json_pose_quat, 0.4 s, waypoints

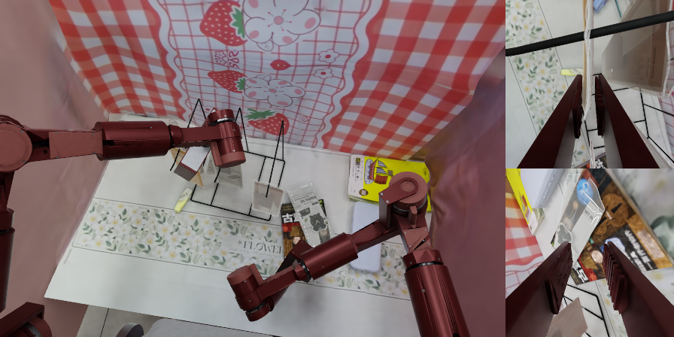R 327 -145 77, 60 -34 -72, -63 35 -69, 25. L 502 178 241, 12 35 -93, 95 -30 1, 9. Camera 85 -44 1146, 41 6 -91, 14 -99 0
{"right": {"position": [0.327, -0.145, 0.077], "rotation": [0.188, -0.470, 0.800, -0.322], "gripper": 0.025}, "left": {"position": [0.502, 0.178, 0.241], "rotation": [0.109, -0.792, -0.580, -0.156], "gripper": 0.009}}

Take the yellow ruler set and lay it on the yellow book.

{"right": {"gripper": 0.024}, "left": {"position": [0.426, 0.190, 0.247], "rotation": [0.106, -0.761, -0.625, -0.140], "gripper": 0.000}}
